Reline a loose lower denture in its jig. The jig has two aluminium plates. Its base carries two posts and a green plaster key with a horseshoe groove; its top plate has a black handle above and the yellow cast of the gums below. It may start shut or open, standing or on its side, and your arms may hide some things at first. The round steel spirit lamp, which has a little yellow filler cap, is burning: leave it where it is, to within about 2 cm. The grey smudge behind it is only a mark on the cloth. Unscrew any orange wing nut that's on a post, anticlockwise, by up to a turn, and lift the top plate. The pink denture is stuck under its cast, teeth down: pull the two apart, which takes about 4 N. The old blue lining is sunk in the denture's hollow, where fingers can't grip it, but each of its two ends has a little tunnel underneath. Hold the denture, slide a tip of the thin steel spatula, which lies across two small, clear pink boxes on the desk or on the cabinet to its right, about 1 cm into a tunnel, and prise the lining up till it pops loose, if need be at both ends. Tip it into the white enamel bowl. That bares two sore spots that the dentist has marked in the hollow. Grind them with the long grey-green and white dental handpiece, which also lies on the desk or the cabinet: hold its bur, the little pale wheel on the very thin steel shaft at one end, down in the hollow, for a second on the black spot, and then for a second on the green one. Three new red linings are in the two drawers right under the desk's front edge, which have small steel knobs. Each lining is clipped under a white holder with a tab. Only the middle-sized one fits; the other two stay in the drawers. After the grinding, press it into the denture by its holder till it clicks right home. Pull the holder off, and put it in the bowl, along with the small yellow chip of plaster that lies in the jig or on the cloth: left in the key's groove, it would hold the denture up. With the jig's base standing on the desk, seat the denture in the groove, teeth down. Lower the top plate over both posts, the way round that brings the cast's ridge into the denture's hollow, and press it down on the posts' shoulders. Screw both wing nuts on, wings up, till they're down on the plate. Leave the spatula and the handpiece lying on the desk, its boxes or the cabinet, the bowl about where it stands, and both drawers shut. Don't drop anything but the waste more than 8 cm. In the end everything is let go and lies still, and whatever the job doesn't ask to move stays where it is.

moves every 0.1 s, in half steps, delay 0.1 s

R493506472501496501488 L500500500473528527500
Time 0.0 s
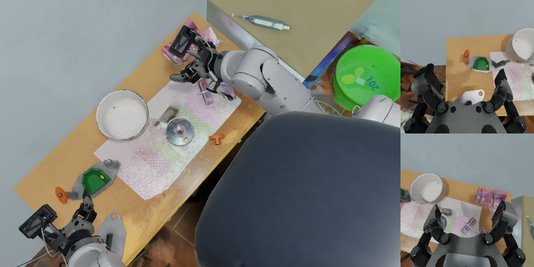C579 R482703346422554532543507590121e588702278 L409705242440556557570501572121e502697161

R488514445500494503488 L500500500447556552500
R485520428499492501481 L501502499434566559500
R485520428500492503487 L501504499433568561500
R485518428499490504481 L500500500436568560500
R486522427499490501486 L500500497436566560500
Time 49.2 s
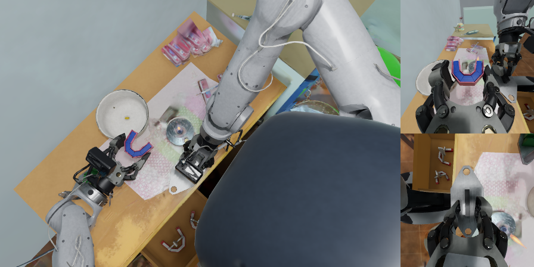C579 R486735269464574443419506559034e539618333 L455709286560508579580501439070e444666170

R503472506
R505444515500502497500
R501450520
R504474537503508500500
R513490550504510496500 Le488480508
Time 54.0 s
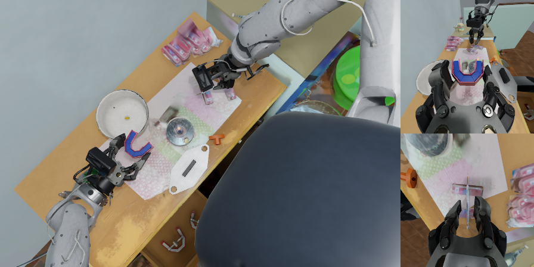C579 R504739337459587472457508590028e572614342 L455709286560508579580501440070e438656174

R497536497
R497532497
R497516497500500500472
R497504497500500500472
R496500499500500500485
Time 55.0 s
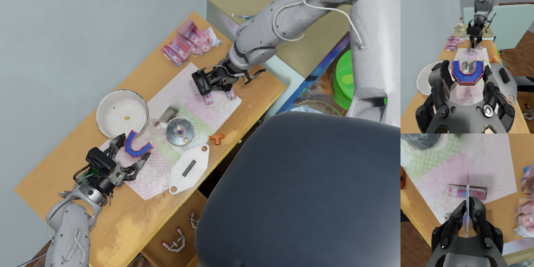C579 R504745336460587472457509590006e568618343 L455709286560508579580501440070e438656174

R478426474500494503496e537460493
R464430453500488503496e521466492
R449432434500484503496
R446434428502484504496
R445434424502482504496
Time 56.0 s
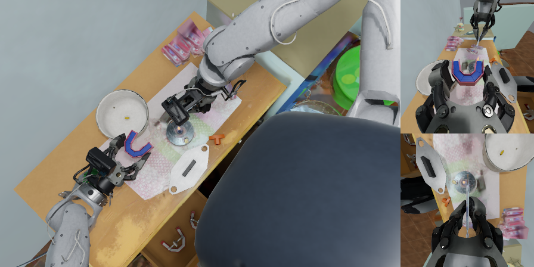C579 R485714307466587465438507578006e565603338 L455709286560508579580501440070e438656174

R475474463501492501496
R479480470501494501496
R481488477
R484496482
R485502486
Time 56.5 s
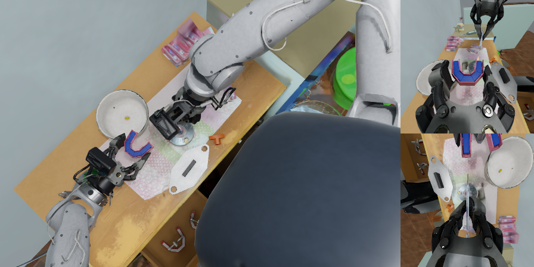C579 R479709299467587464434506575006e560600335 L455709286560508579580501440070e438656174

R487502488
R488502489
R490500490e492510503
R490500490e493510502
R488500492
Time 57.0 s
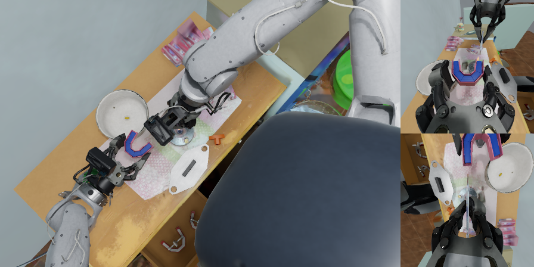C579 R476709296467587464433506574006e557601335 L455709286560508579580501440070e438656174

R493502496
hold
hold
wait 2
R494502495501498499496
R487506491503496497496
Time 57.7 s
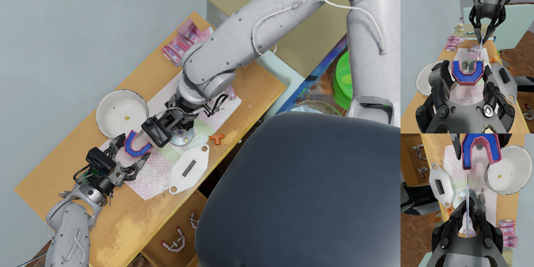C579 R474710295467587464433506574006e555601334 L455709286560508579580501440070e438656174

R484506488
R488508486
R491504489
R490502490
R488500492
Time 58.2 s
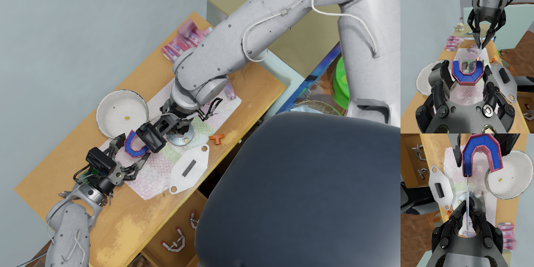C579 R471711293469588464432506573006e551602333 L455709286560508579580501440070e438656174

R490500490
R495494493
R498488496
R500484500
R500480500e514498505
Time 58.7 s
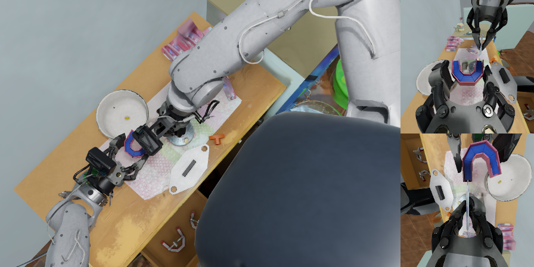C579 R470710291469588464432506573006e550602332 L455709286560508579580501440070e438656174

R500478500e517498505
R500478500
R507484507
R512490511
R515496514
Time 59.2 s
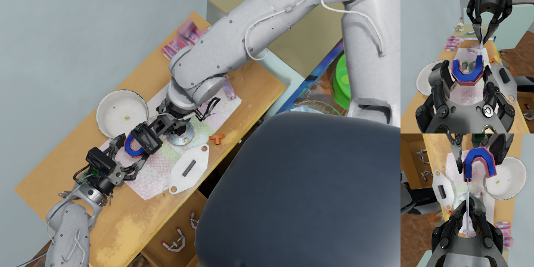C579 R471705292469588464432506573006e553600333 L455709286560508579580501440070e438656174

R513498512
R515498511
R515498511
R512498511
R509498508
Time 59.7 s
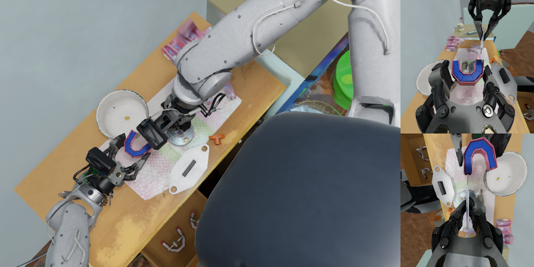C579 R473705294469588464432506573006e556600334 L455709286560508579580501440070e438656174

R506500505
R503500503
hold
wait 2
R516516521500504500496 L482508519489488503490
R531532540500508500496 L465516538478476507490
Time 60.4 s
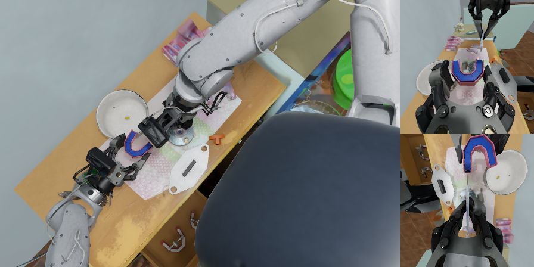C579 R475706296468588464433505574006e559601335 L453711287557512581582499443070e438655174

R540542551499510499496 L459510547476474508490
R539544549497510497496 L461510545476474508490
R540544548497512497496e542536522 L462510547476474508490
R539542549499512499496e545538522 L465510547476476508490
R539542549499512499496 L465510547476476508490
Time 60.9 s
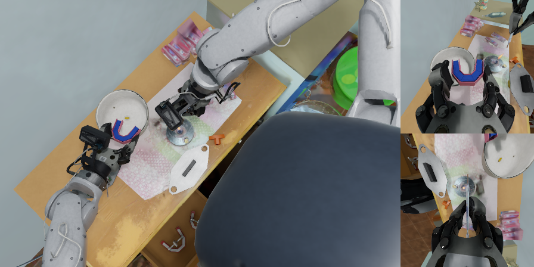C579 R483715308466588466438506578006e566606339 L443715297536534587593495464070e437652176

R536544550499512499496 L464510548476474508490
R539544549499512499496 L465510549476474508490e503504538
R540544548499510499496 L465510549476476508490e507506545
R539544549499510499496 L464512548476474508490
R539544549499512499496e537534510 L462514547475474509490
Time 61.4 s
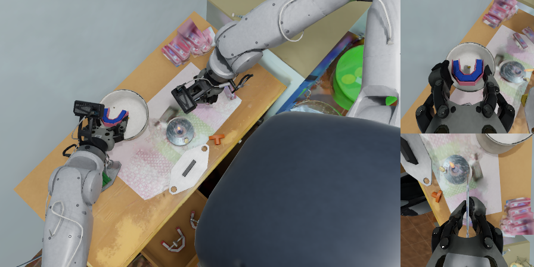C579 R492725320463588469445507583006e574612342 L433720309511556582599497488070e437651186

R540544551500512497496e539536508 L480502530490514537490
R540544548497512497496 L493496513501554564490
R537542548499510499496 L494502497500564574490
R540544548499510499496 L494500497501566575490
R530554533499508499496 L499498499501568575490e496474510
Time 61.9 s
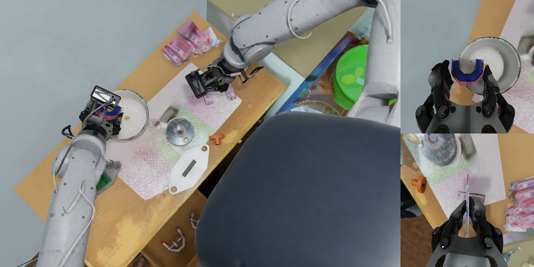C579 R501735333461588471453508588006e581620344 L429720314505563577582541461070e437645195

R521564522500506497496 L500502497501566575490e498478511
R510550507 L503500500501566572490
R501532501e492524503 L503500500500568574490
R499514499500498500523e501516501 L499500499501566575490
R500504500500500500523 L497502497501566575490
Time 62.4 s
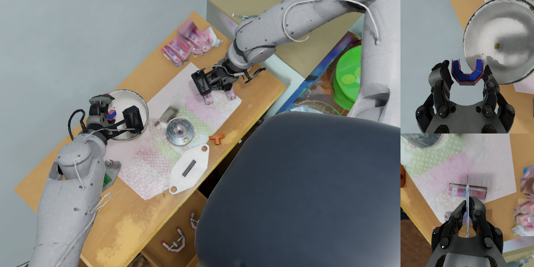C579 R504746337462588472455509589010e579625344 L431720314507567574494575434070e437636200

R500500500500500500517 L500502497500568574490
L500500497501568575490
R505472507500504500500 L497502497500562571490e506474520
R509442514500506503500 L497504497500558568490e508478518
R505446515500506503500 L500500500502540545490
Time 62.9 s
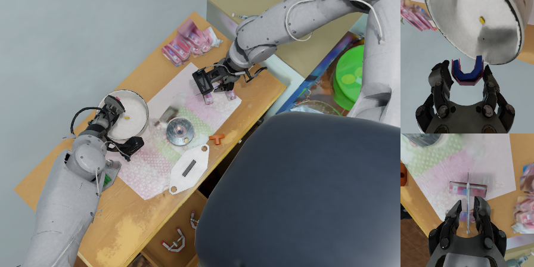C579 R506741338461588473457509590027e584625344 L432721313505570572418544463070e438629206

R515472531502510504508 L500500497499516518490
R530488544500516506508
R543496554500520506511
R543496559500520506508e576530480
R542496561500522506511e576536477 L500500500499468463490
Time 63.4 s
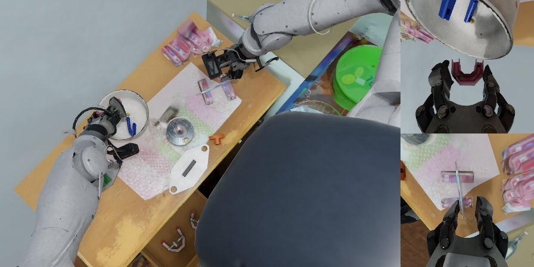C579 R513737348455587478467507594040e598626341 L432721313504570571413537469070e439628206

R541496562499524507507 L500500500497436429490
R539496561499522507510 L499500501500426418490
R543498562500522506507 L499500501500426418490
R543498559502522507509 L500500500500426418490
R540498559500522508506 L500498503500426418490
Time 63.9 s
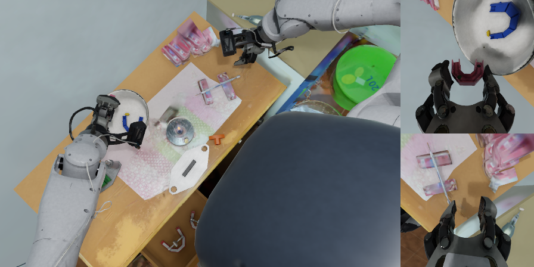C579 R524736364448584488485505599055e613634334 L431720314507568573489573433070e437637200

R540498559497522509500 L500500500500426418490
R542496564500520508500 L500498500500426418490e506564467
R542496564500520508500 L499500499498426417490e509566470
R542498561499522507500e514506488 L501500501500426415490
R542498561500522508500e507496495 L516494482508462439490
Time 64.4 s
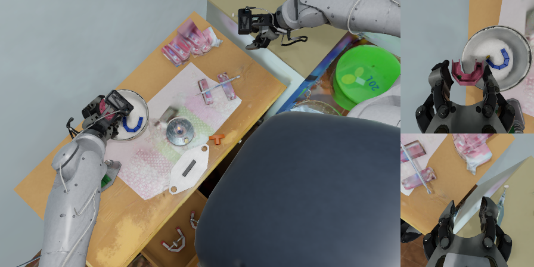C579 R534736377441581496500505600058e621642328 L430720314506565576573550452070e437648193

R547502558499520507500 L531486463517494461490
R547504558497518506500 L535486451519504468490
R548502560499520507500 L539484452520506470490
R546504559500518506500 L538484450520506470490
R545502558499518507500 L538484450519506468490
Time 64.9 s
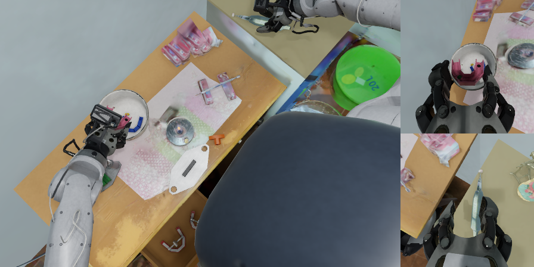C579 R545735392435576506517507598058e622641328 L438716305522548585589526462070e438654180

R527502536500510503500 L538484450519504468490e512526443
R510502512 L539484452520504470490e516528447
L535488456517504472490
L527490462513504477490
L522490471512504481490
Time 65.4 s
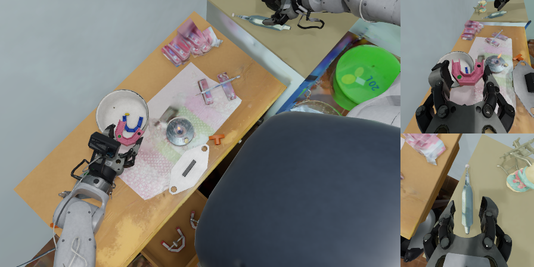C579 R550736398434574510523508597058e620640329 L448711293538524590591508460070e440659167

L511496483508502488490
L509498484505500491490
L509496484505500491490
L512496484507502490490
L509496487505502491490
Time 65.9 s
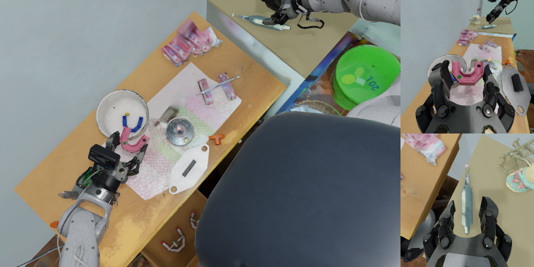C579 R550736398434574510523508597058e620640329 L451710289541514590591502458070e441660164

L505500488503500494490
L505498488504500493490
L508496488504502493490
L505498488504500493490
L501500493
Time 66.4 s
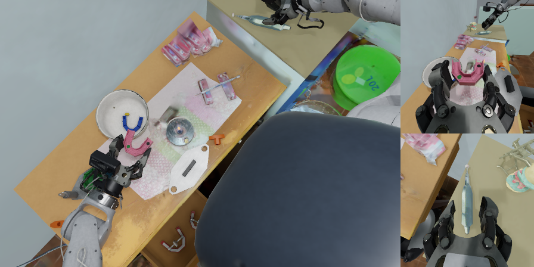C579 R550736398434574510523508597058e620640330 L454709287543508590590498457070e442661163

L498502496
hold
hold
R499512499
R499526499
R504538496
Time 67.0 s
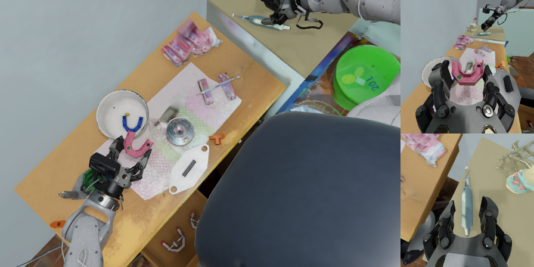C579 R548736398432573511524508597058e617638331 L454709286543507590590498457070e442662162

R508542494498498493500
R510542493498498493500
R508540494
R506524497499500499460
R503510497499500499460
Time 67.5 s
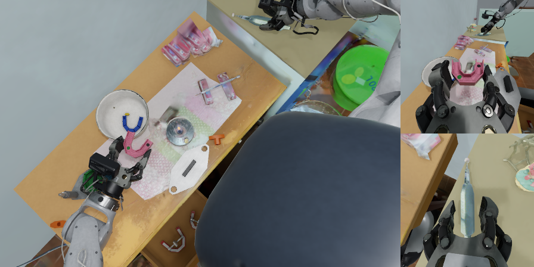C579 R549744398433574510524508597052e605634339 L454709286542507590591498458070e442662162

R501502499500500500460
R500500500500500500466
R500500500500500500466
R500500500500500500466
R499468499
R498438496501498499490
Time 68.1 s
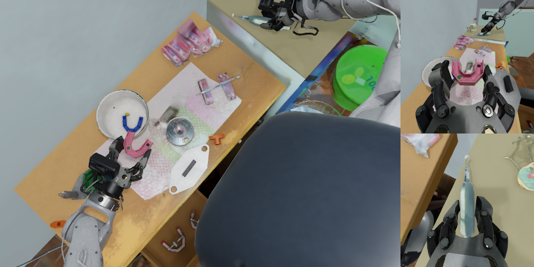C579 R550745397435575510523508597036e606635337 L454709286542507590591497458070e442662162

R470414480506492500490
R438406461508486500490
R422394449511480500490
R434410436512476490490
R442426427511474485490
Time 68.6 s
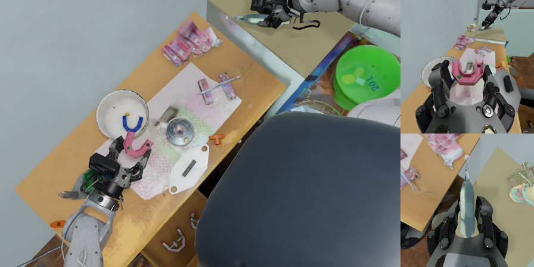C579 R541727388442581505510501600036e626646323 L454709286542507590591497458070e442662162

R439426430511472485490
R439426433511472485490e492476514
R438424432512472484490
R441428429511470483490
R438426429511470483490
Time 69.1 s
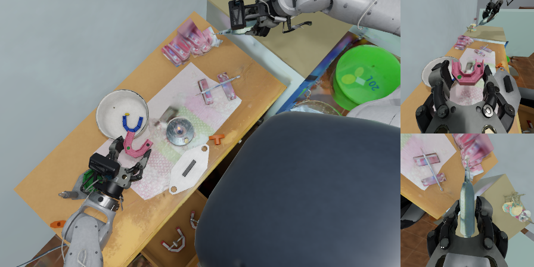C579 R527709370455589501486492599036e625642325 L454709286542507590591497458070e442662162

R435428432512470484490
R432430429512470484490
R441444437509474487490
R447456445508476488490
R457468455507480490490
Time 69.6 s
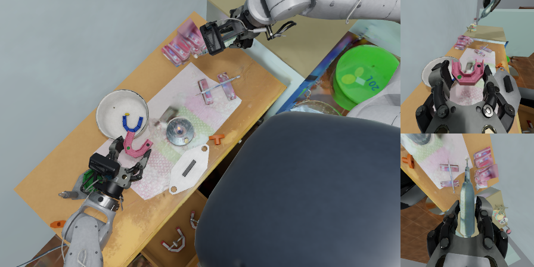C579 R513694352469595499462489592036e613632334 L454709286542507590591497458070e442662162

R456470456505480491490
R457474455504482490490
R454476455504482490490e436470522
R454478455504480490490e434474518
R454486449501480490490
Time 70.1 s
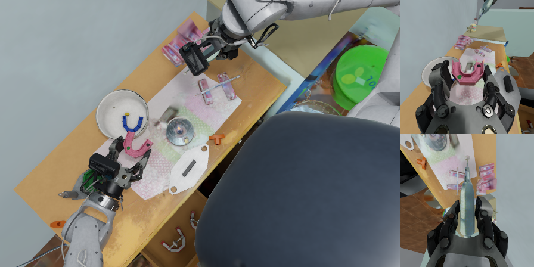C579 R502688340478598498446490584036e599623340 L454709286542507590591497458070e442662162

R454490449501482490490
R453490451503482491490
R453492451503480491490
R453492451501480490490
R451492449501480490490
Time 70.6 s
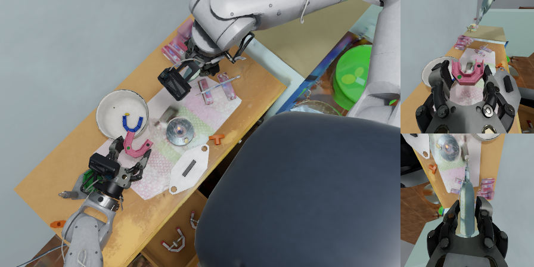C579 R491686327487599495433495574036e580615342 L454709286542507590591497458070e442662162

R451492449501480490490e417456483
R451492449501480490490e417454478
R453490454504482490490
R453490451501482490490
R451490449501480490490
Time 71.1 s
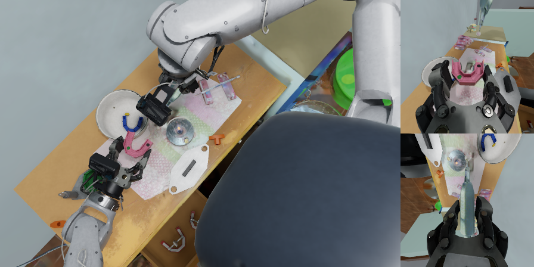C579 R480684314497600494421501562036e561606338 L454709286542507590591497458070e442662162

R453492451501482490490
R470496467500488494490e452470466
R475500474501490496490e462468467
R477498481503490494490
R474498476501490496490
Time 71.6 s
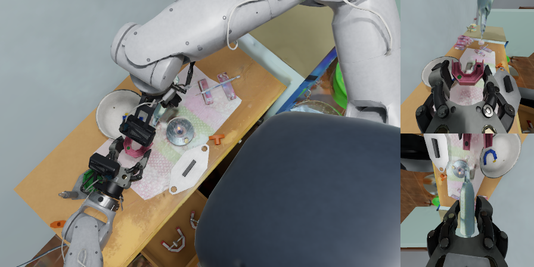C579 R471683304505600494414507551036e547601331 L454709286542507590591497458070e442662162

R484500485
R493510490e485486484
R496516496e490486485
R499514501501498499490
R497512500
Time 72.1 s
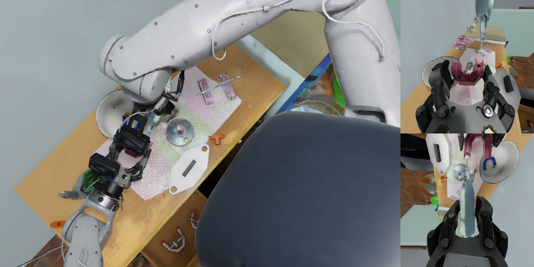C579 R468685301506600495413508548036e542599327 L454709286542507590591497458070e442662162

R496514499
R499516499
R497514500501500499490
R499512499
R497506500
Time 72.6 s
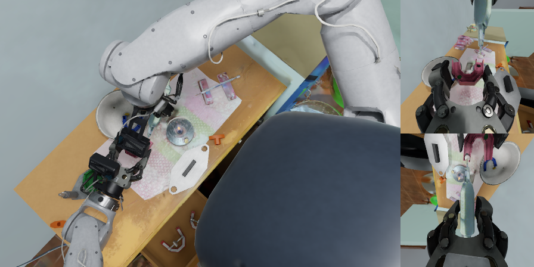C579 R468688300507600495412508547036e540600327 L454709286542507590591497458070e442662162

R499502501
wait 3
R500504500499498499490
R499508499
R499512499
R499514499
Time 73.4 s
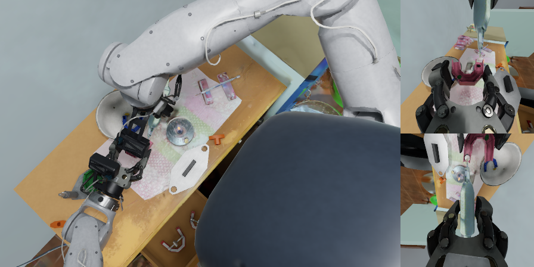C579 R467689300507600495412509547036e539601326 L454709286542507590591497458070e442662162

R500514500
R500512500
R500512500
R501508499
hold
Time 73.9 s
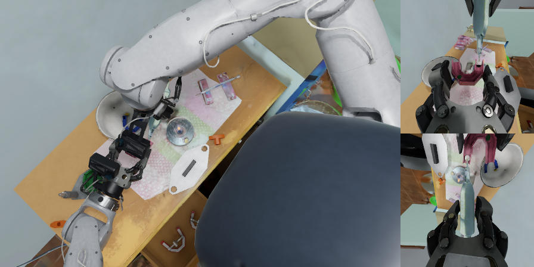C579 R467692300507600495412509547036e539603327 L454709286542507590591497458070e442662162

hold
hold
hold
R500502500
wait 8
R500504500
R500506500
hold
hold
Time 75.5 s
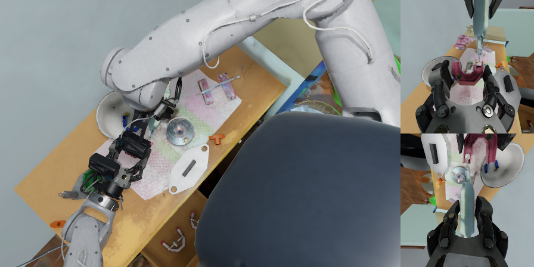C579 R467693300508600495412509547036e538603327 L453709286542507590591497458070e442662162

hold
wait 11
R500482500
R499462501
R472468498501498499490
R446482494 L499504499
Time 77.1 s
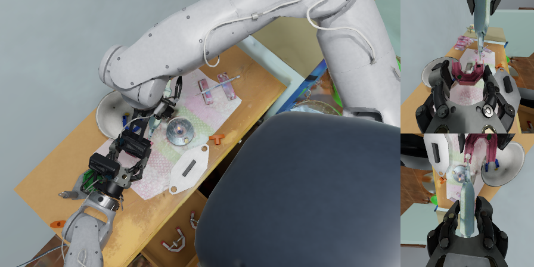C579 R467690300509600495412510547036e538602326 L454708286543507590590497457070e442662162

R460494490 L499504499
R467498491501498499490
R464496494
R464496491501500499490
R471496493e475496471
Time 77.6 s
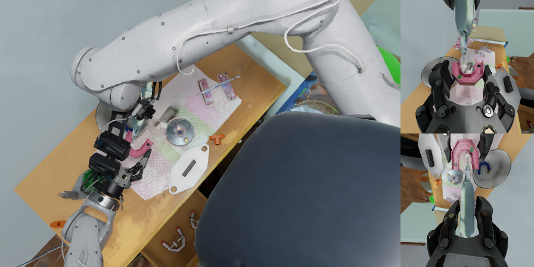C579 R457689299509599497412510547035e530603320 L454708286543507590590497458070e442662162

R484504494e485494481
R494510500
R499512501
R500512500
R500512500
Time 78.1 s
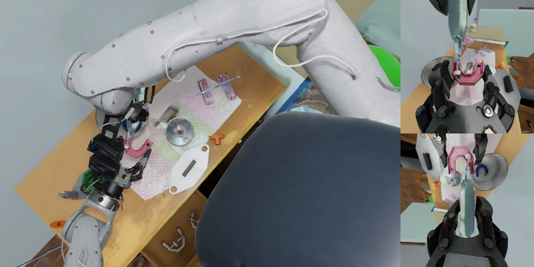C579 R454691298510599497412510546035e527603317 L454709286543507590591497458070e442662162

R500510500
R500510497
R500506497
hold
hold
